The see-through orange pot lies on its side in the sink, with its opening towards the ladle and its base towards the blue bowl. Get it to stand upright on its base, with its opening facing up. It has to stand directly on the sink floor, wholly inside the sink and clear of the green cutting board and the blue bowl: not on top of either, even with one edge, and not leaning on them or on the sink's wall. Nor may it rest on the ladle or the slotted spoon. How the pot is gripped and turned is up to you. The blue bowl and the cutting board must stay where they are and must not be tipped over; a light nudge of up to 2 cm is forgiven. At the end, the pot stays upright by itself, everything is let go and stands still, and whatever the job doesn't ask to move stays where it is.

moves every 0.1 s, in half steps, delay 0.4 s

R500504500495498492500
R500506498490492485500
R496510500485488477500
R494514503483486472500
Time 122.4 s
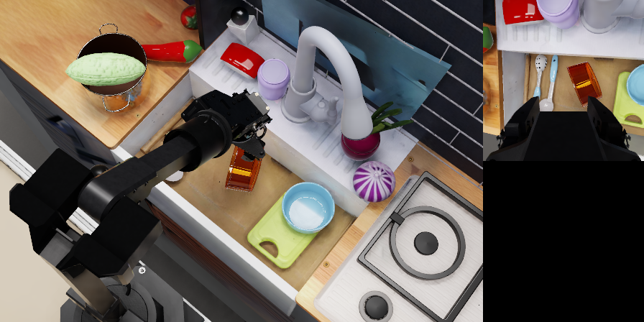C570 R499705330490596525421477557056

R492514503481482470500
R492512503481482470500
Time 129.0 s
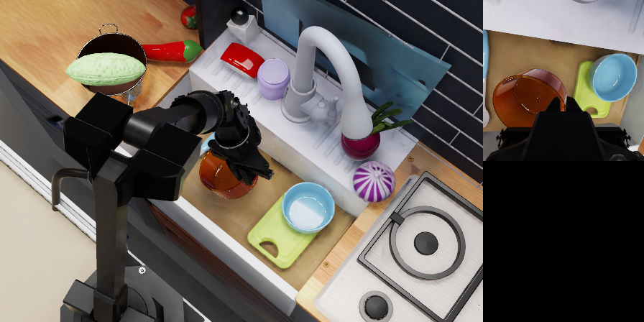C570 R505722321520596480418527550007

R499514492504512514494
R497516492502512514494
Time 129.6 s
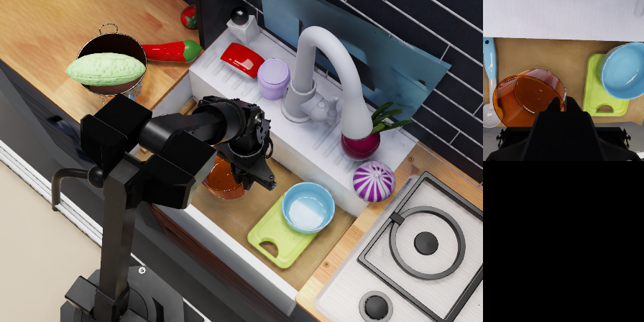C570 R504724320501599485422510561007

R497516492502510514494
R497516492502510514494
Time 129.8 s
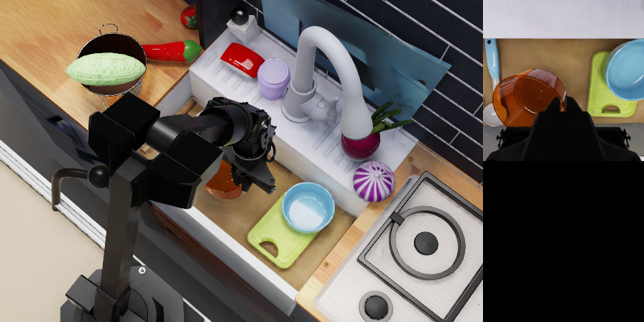C570 R504725320495599487423505564007

R497518494502512516494
R497516492502510514494
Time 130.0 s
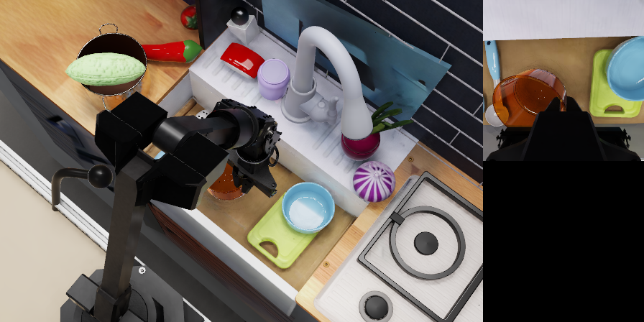C570 R504726320490599489425500567007

R497516492499506508494
R498518496
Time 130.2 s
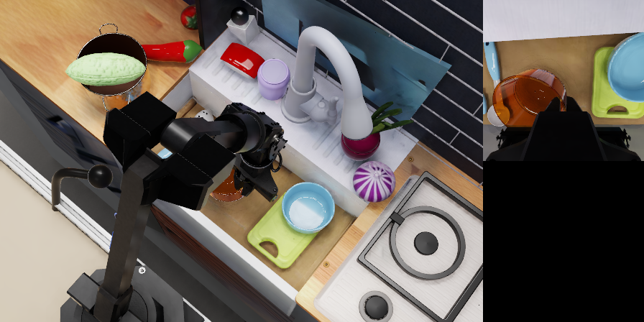C570 R504727320485598491428496569007

R496514496
R496514498
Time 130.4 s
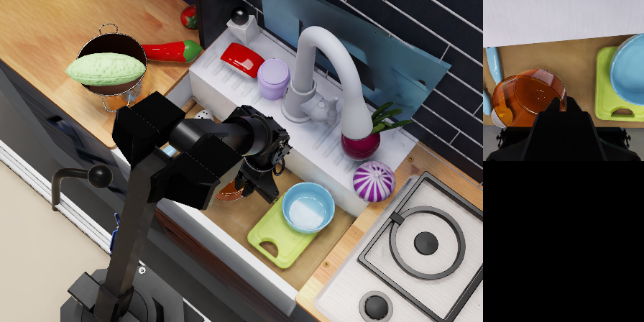C570 R504729320481598493431491571007

R496516498
R496518498
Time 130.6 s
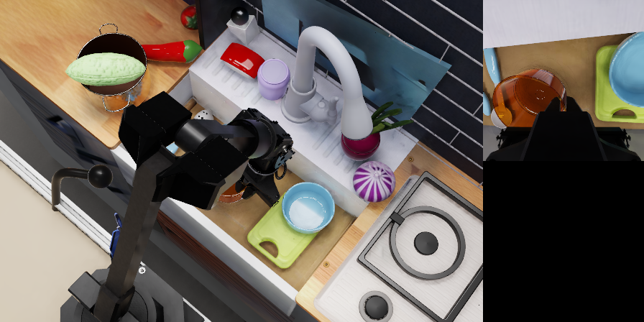C570 R504730319479598493432490572007

R496518498
R496520496
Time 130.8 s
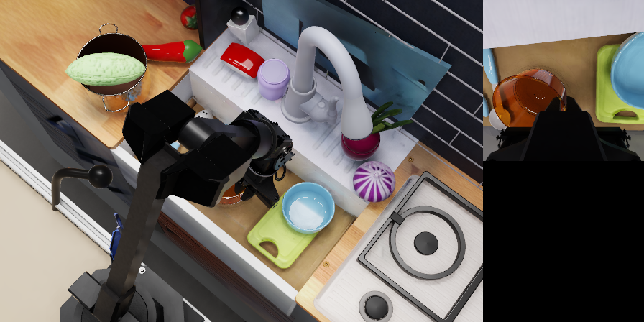C570 R503731319478597493432490573007

R500500500500500500494
R500500500
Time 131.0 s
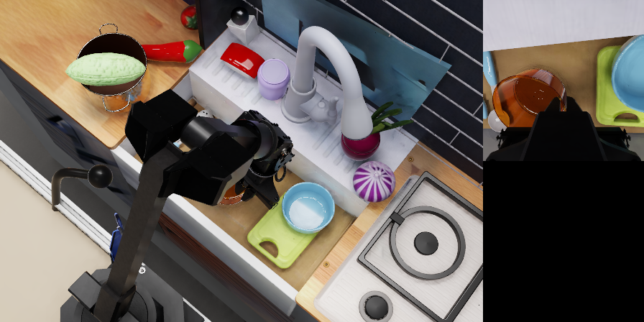C570 R503732319478597493432490572007

R498504498
R498504498
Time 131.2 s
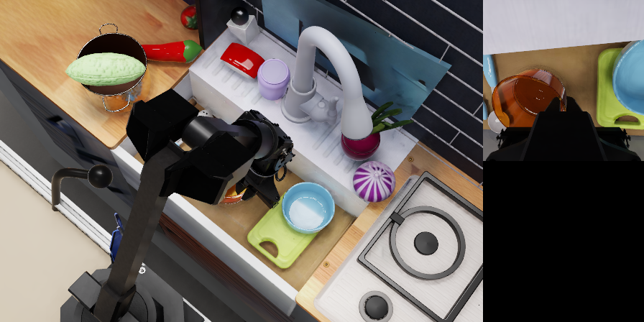C570 R504732319479597494431490572007

R498506498498500500516
R496504496498500502516
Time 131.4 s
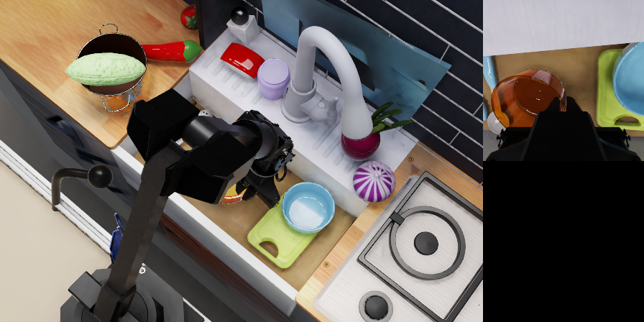C570 R504732319479597494431490572007

R496504496498500502512
R498504498
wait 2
